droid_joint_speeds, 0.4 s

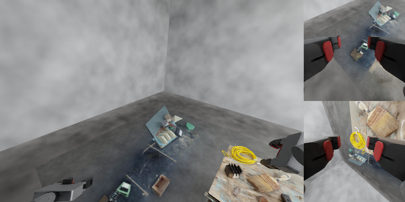R joints 135 -63 77 86 8 -86 -43, 721 -732 231, 64 -33 -69, -46 56 -69, 106. L joints -82 -95 102 -102 20 50 -19, 702 437 -8, 74 4 -67, 2 -100 -3, 106. Torso joints 542. Base. Camera 121 1 824, 92 -2 -40, 0 -100 3

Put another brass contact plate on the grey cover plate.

[0.17, 0.02, -0.94, -0.17, 0.25, 0.23, 0.65, 0.00, 0.00, 0.00, 0.00, 0.00, 0.00, 0.00, 0.00, 0.00, 0.000, 0.000, 0.000, 0.002]
